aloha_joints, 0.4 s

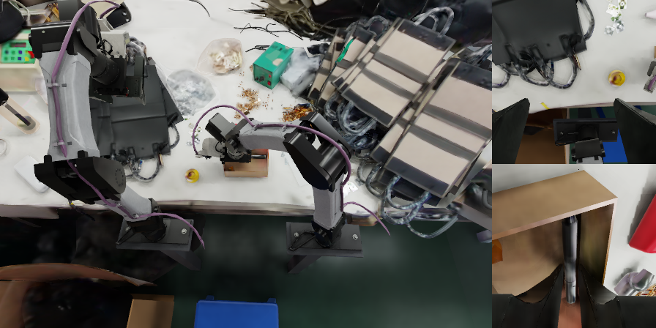R joints 52 107 67 -33 11 -41, 267 -6 22, 32 10 -94, 95 1 33, 15. L joints 11 86 110 -87 6 11, 276 303 300, 45 -2 -89, -3 -100 1, 87. Camera -198 -39 838, 47 3 -88, 4 -100 -2
[0.190, 1.498, 1.917, -1.526, 0.100, 0.189, 1.00, 0.916, 1.872, 1.170, -0.581, 0.193, -0.713, 0.17]

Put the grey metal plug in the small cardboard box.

[0.190, 1.498, 1.917, -1.526, 0.100, 0.189, 1.00, 0.934, 1.785, 1.266, -0.724, 0.199, -0.695, 0.31]
